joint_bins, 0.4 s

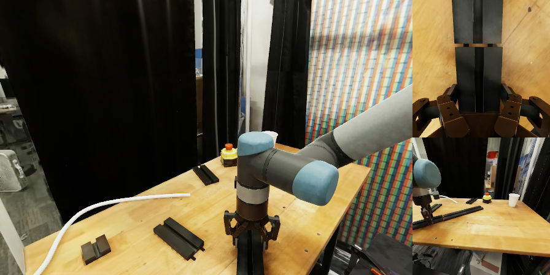R joints -173 -87 132 -135 -90 52, 379 184 25, 0 0 -100, -71 -70 0, 60. Camera 101 493 477, 78 -52 -34, -57 -82 -4

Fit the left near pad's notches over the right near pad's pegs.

127 130 128 126 128 127 121
